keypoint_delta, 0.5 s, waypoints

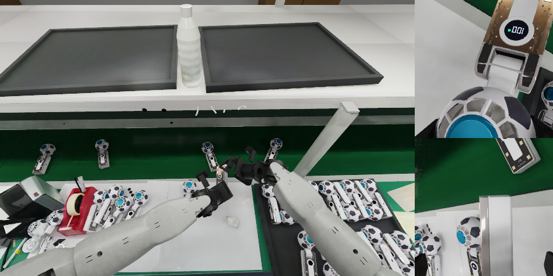R 90 694 385, -61 69 40, 70 70 -13, 89. L 53 724 297, 33 82 48, 80 -51 32, 64. Base. Camera 862, 0 78 63, 100 0 0

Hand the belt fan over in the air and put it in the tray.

R500500500496497500502503498 L501500500465522486531480512 B494475500
